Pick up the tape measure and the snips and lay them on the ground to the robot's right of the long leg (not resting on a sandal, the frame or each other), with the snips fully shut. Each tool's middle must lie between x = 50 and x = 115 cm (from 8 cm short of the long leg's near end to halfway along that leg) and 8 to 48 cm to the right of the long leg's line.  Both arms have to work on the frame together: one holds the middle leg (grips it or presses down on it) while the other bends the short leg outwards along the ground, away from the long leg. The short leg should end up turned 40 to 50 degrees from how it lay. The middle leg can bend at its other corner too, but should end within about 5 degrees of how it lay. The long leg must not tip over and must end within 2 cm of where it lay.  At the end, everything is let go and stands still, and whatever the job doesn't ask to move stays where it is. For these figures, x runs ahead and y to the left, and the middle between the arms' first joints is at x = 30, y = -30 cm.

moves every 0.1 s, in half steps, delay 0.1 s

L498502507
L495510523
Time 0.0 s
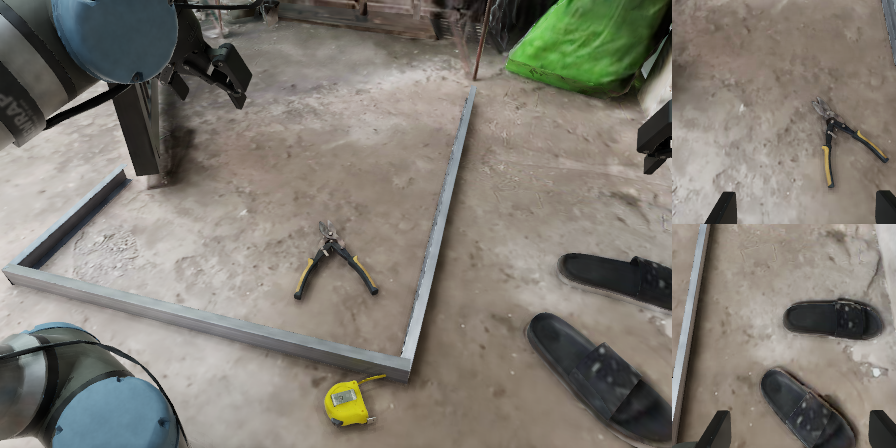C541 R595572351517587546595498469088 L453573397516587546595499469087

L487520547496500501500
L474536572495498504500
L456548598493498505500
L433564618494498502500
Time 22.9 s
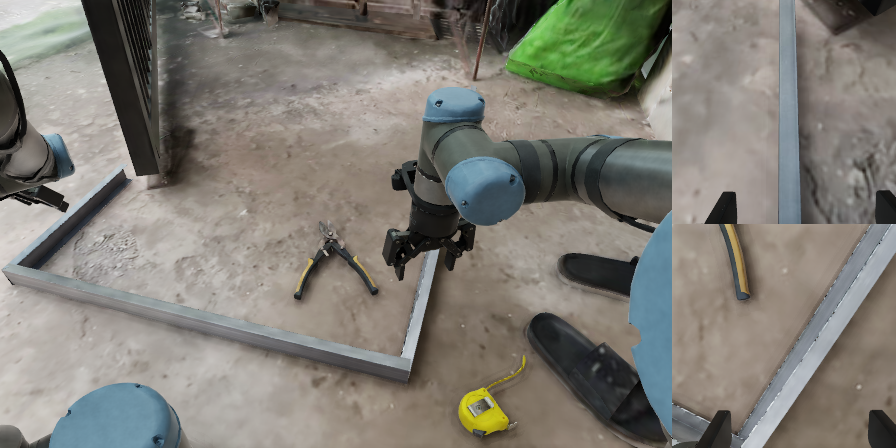C541 R534646380500600500597500524087 L341653437513586549597500474087

R385548646498514501500
R385560627500514500500
R389564608500512500500
R399564588500510500500
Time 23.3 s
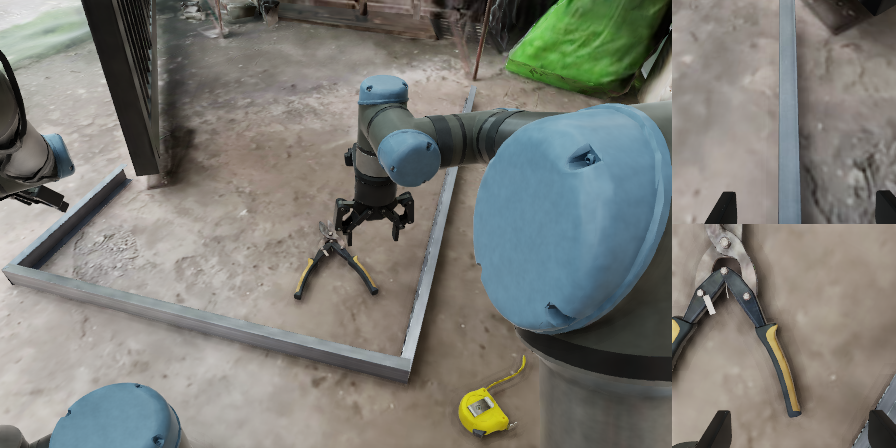C541 R511655410500600500599500514087 L341653437513586549597500474087

R413558566500508500500
R433548544498508501500
R458532525
R482516510
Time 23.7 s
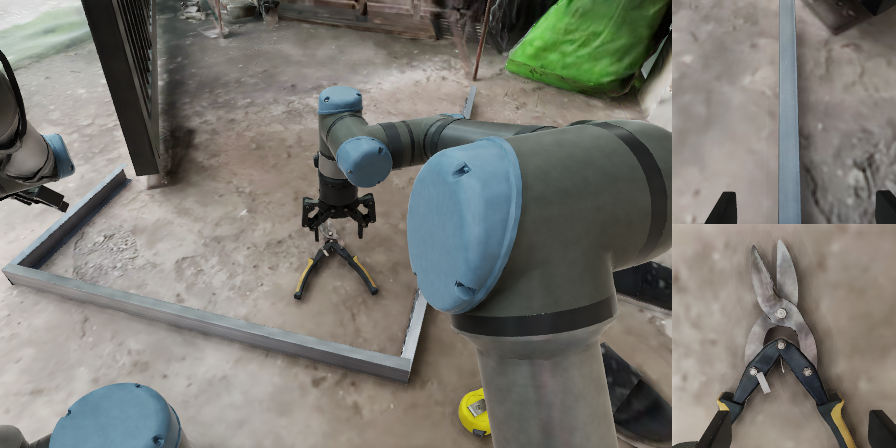C541 R497664422500600500600500508087 L341653437513586549597500474087

R496506501
hold
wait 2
R498512501
R497522503
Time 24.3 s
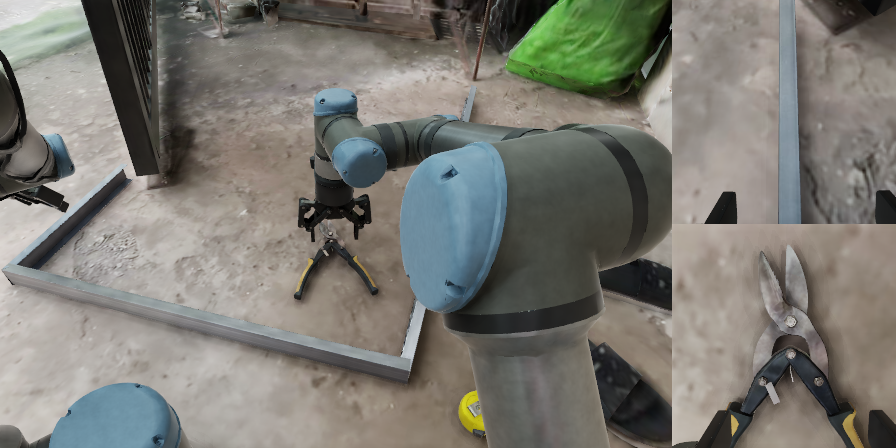C541 R495665423500600500600500508087 L341653437513586549597500474087

R496526506
R495524504
R495520504
R495518504
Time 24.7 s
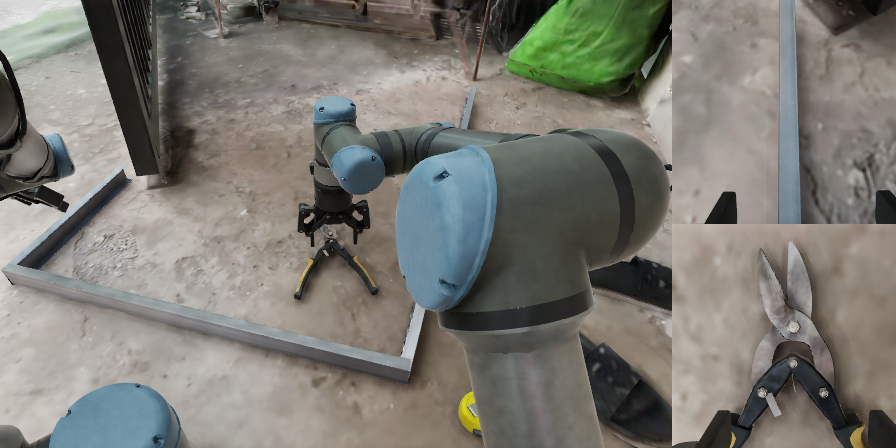C541 R495670424500600499600500508087 L341653437513586549597500474087

R497518503
R497514503
R497512503
R497508503
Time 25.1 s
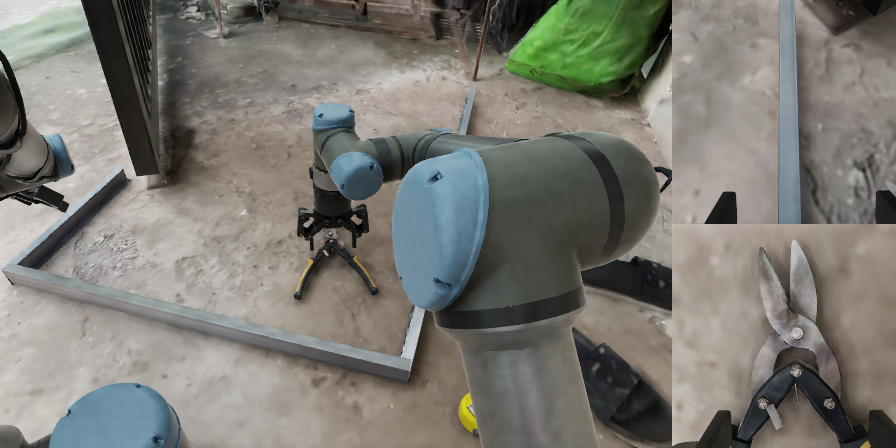C541 R494673424500600499600500508087 L341653437513586549597500474087

R497510503
R499508503
R498510501
R498508501
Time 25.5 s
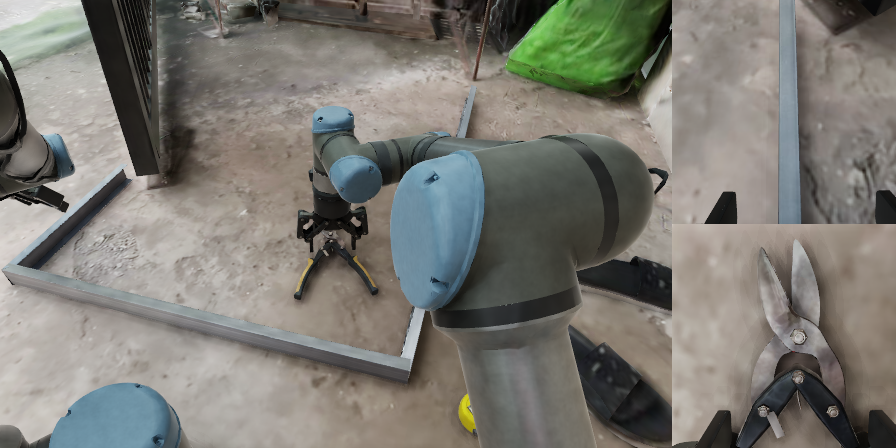C541 R494674424500600499600500508087 L341653437513586549597500474087

R500510500
R500508500
R500506500
R500508500
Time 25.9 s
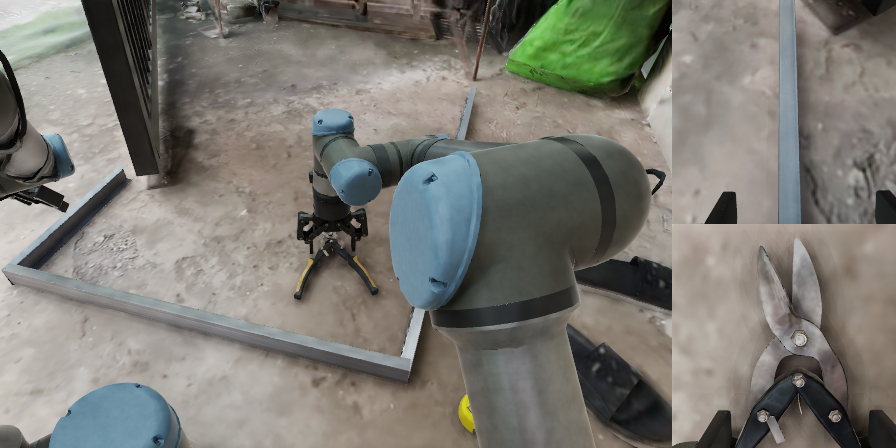C541 R494676424500600499600500508087 L341653437513586549597500474087

R500508500
R500508500
R499506498
R499506498
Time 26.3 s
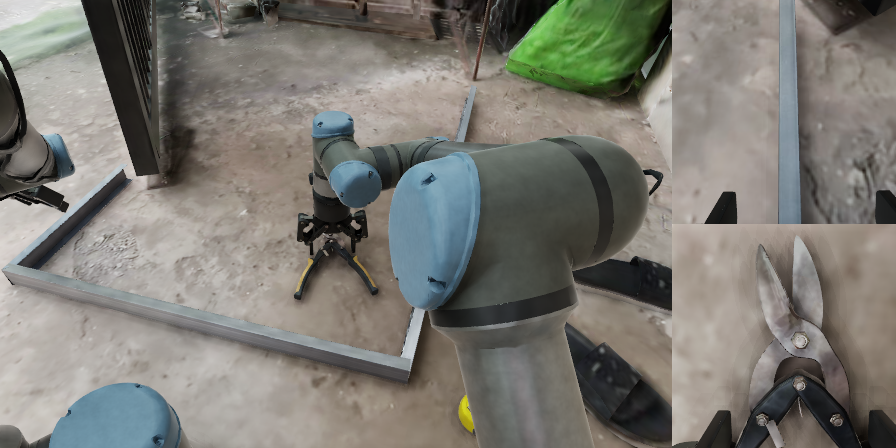C541 R494677424500600499600500508087 L341653437513586549597500474087

R500506500
R500508500
R500508500
R500506500
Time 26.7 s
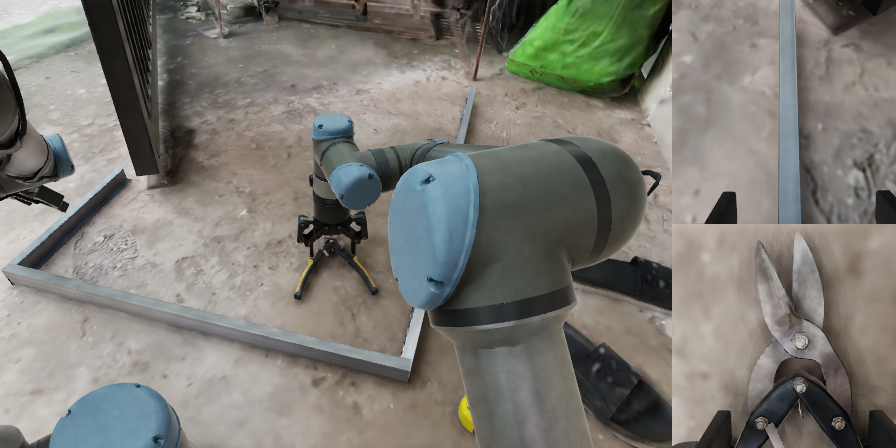C541 R494678424500600499600500508087 L341653437513586549597500474087

R500506500
hold
hold
hold
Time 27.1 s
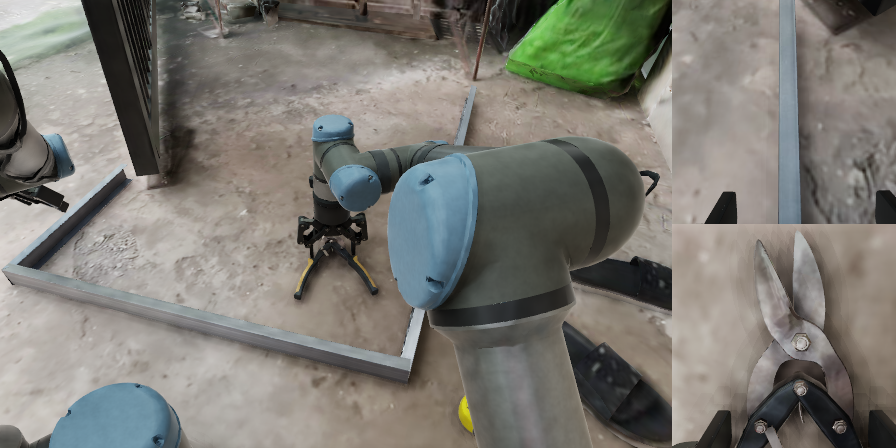C541 R494679424500600499600500508087 L341653437513586549597500474087

hold
R500492500502502499460
R500484500502502499460
R500482500502500499460
R498484501500500500460
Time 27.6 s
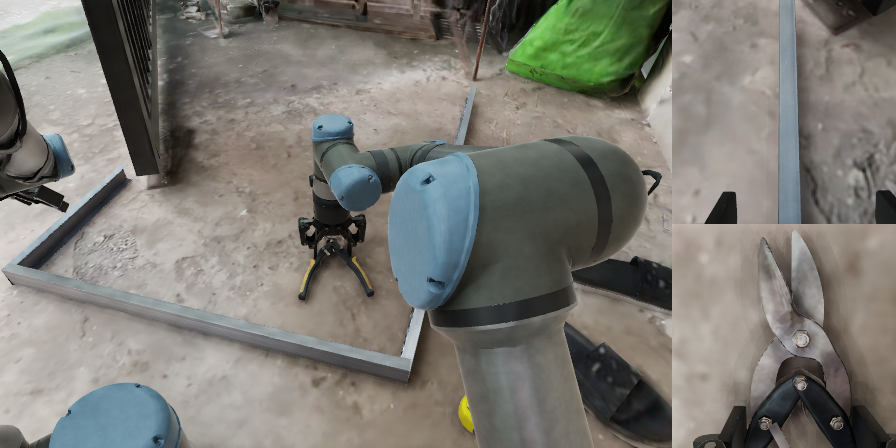C541 R494678424500600500600500507071 L341653437513586549597500474087

R498488501500500500460
R499490503500500500460
R499492503500500500460
R499492503502500499460
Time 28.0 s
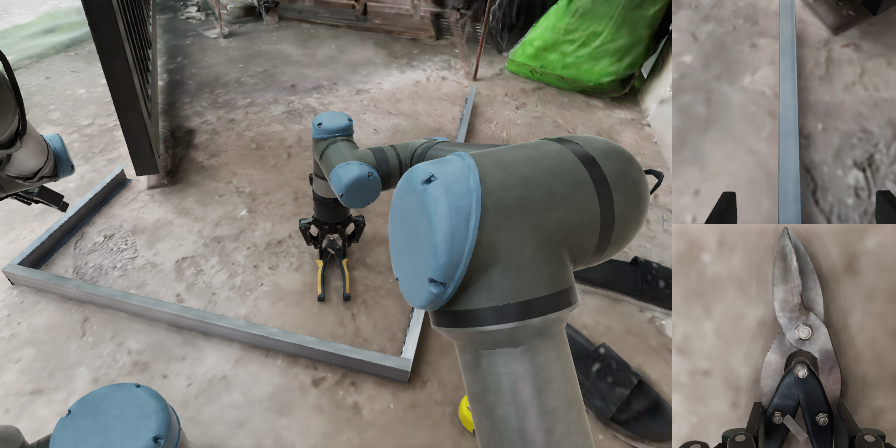C541 R494677424500600499600500507047 L341653437513586549597500474087

R499494503
R500496500
R500472500
R500448500
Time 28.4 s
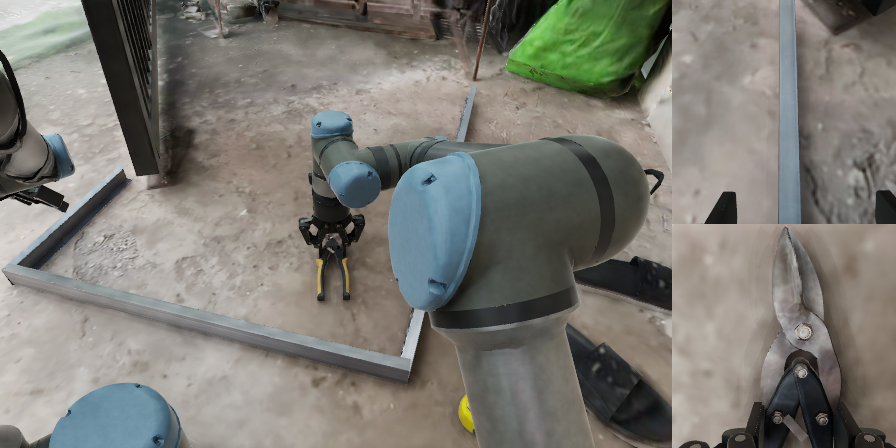C541 R494676424500600500600500507047 L341653437513586549597500474087

R506420500500504500490
R514406497500506500490
R521416495500510500490
R523434494500510500490
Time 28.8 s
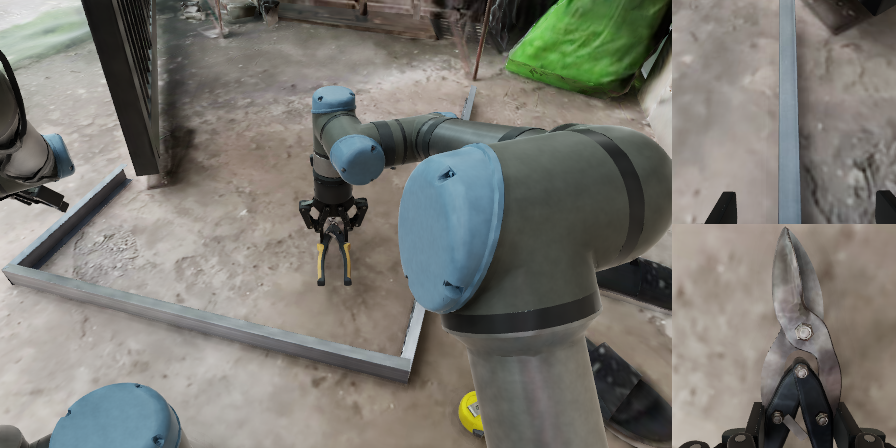C541 R496662424500600500600500505047 L341653437513586549597500474087

R514468497500508500490
R508486497
hold
hold
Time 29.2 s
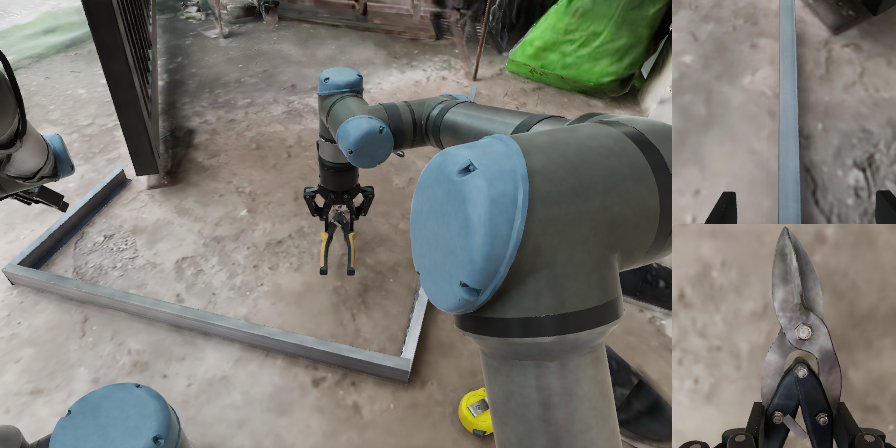C541 R498656423500600500600500501047 L341653437513586549597500474087

R522500501500502500490
R574500500500508500490
R649502495500514500490
R713504479500520500490
R748506458501522502490
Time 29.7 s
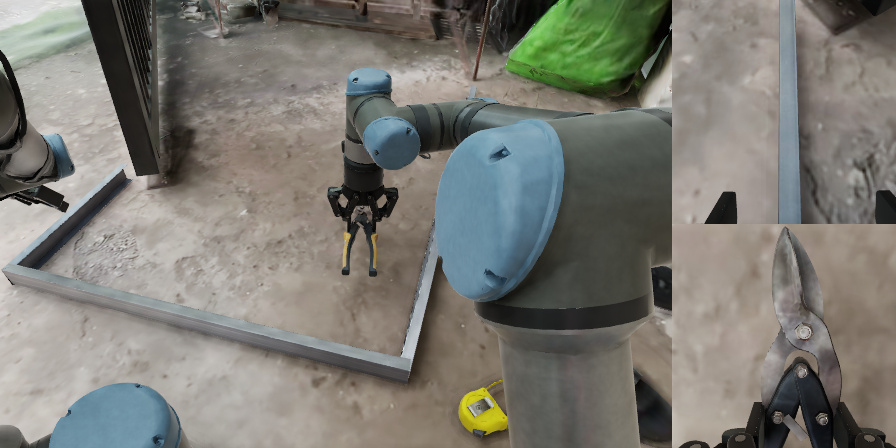C541 R515657422500600499600500495047 L341653437513586549597500474087

R755510431501526502490
R738514411500526500490
R702516400500524500490
R653514411502518499490
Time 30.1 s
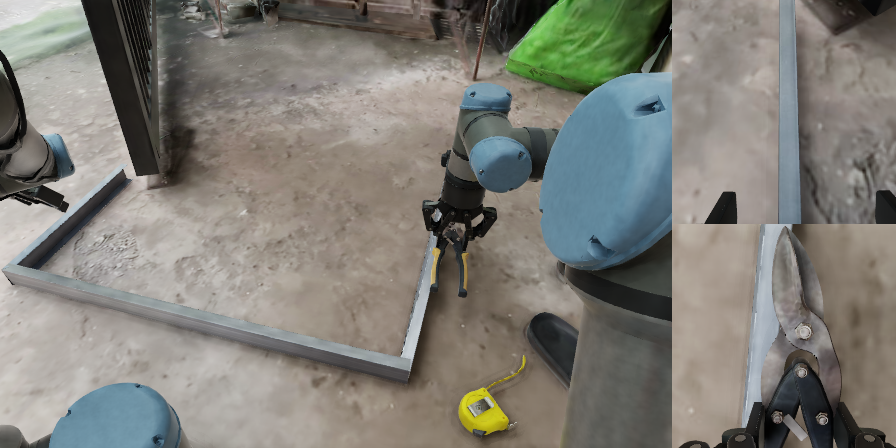C541 R559659409500600499598500479047 L341653437513586549597500474087

R595510438502512499490
R539504472
R510502492
hold
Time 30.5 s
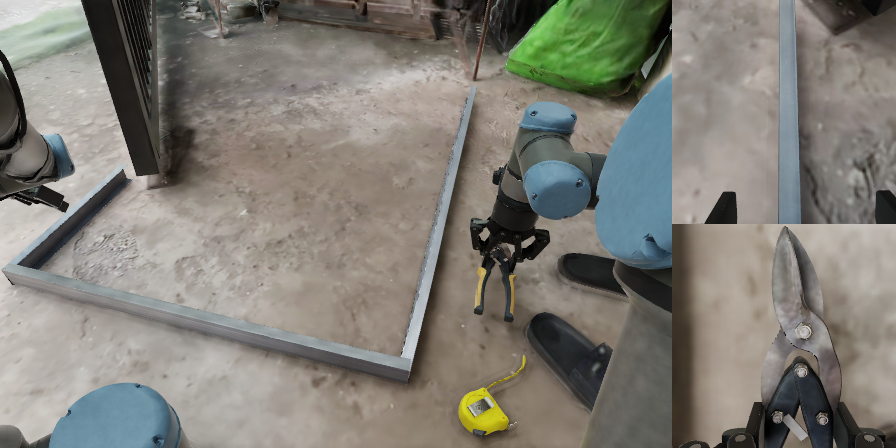C541 R575660399500600500596500472047 L341653437513586549597500474087

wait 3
R501512502
R501522502
R500530500
R499528498
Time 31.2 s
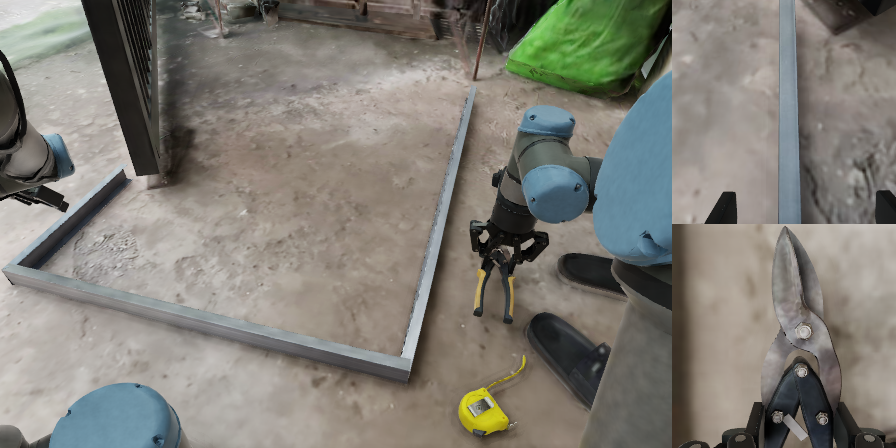C541 R576662399500600500596500472047 L341653437513586549597500474087

R499526498
R500524500
R500520500
R500518500
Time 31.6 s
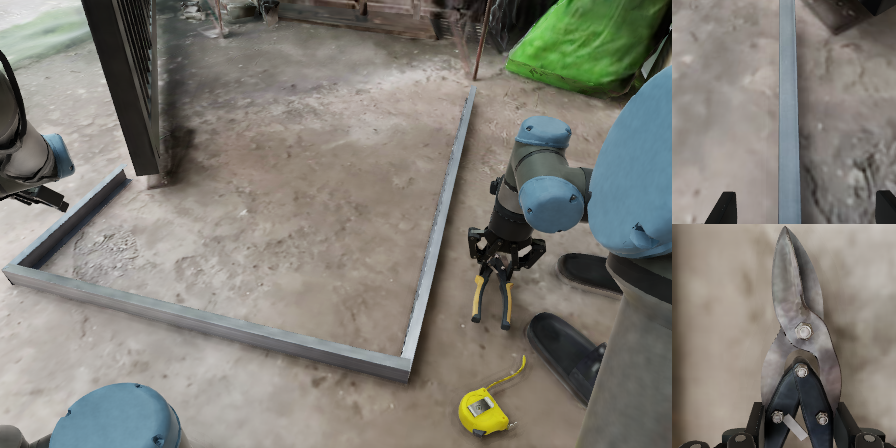C541 R576667399500600500596500472047 L341653437513586549597500474087

R501518497
R501518497
R500516500
R500514500
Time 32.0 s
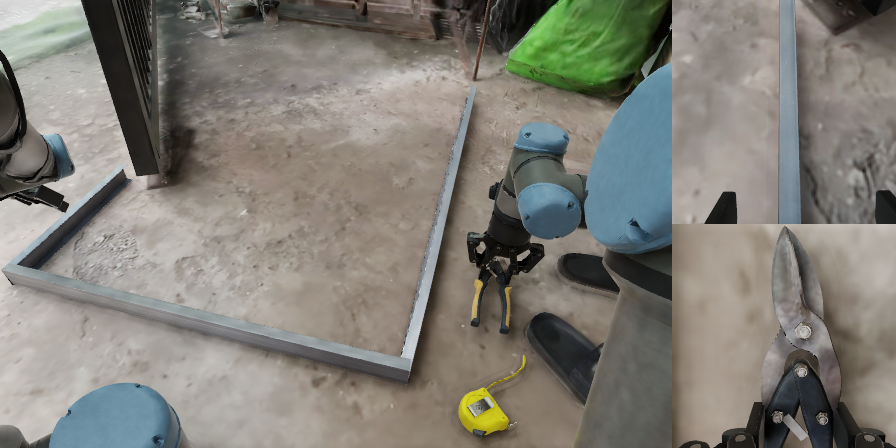C541 R576669399500600500596500472047 L341653437513586549597500474087

R500514500
R500512500498498501490
R500512500
R500510500
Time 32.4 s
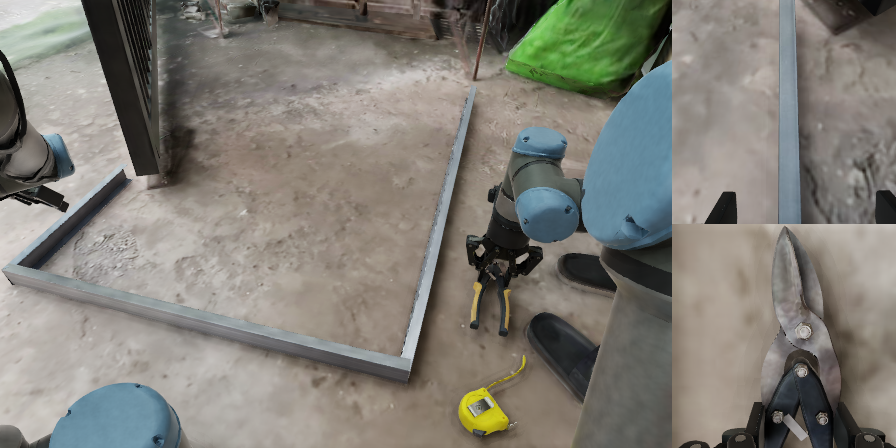C541 R576671399500600500596500473047 L341653437513586549597500474087

R500510500
R500510500
R499510498
R499508498
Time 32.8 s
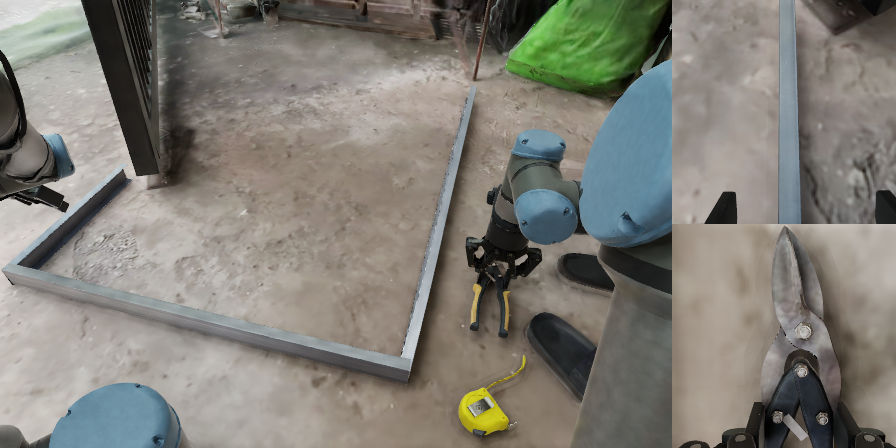C541 R576672399500600500596500473046 L341653437513586549597500474087

R499508498
R500508500
R500508500
R500508500
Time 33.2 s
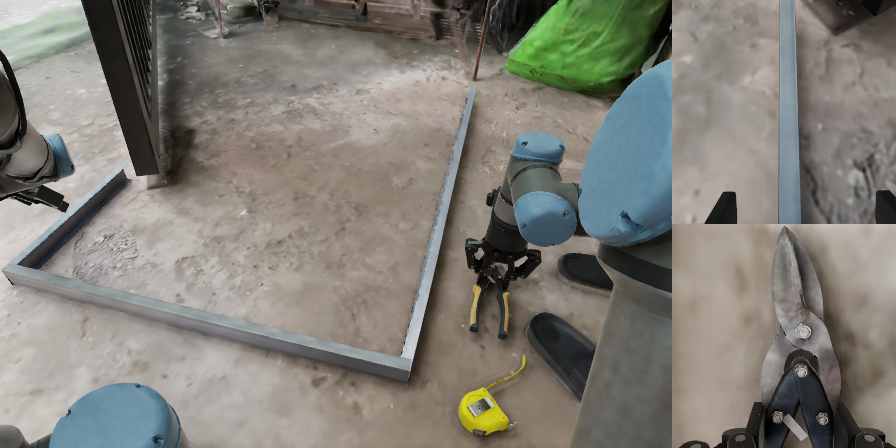C541 R576673399500600500596500473046 L341653437513586549597500474087

R500508500
R500510500
R499510498
R499508498
